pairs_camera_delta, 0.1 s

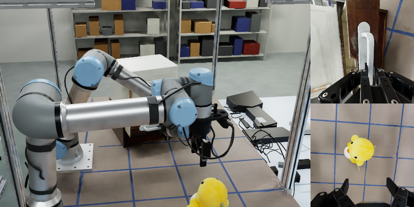R 151 195 1138, 2 92 39, 21 38 -90, 87. L 23 130 1740, -35 5 93, 17 99 1, 16. Camera 988, 0 -91 -41

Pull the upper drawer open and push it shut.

R: grip=+1 | L: position x=+4 y=+3 z=-6 rotation rx=+0.2 ry=+0.2 rz=+0.1 grip=-16
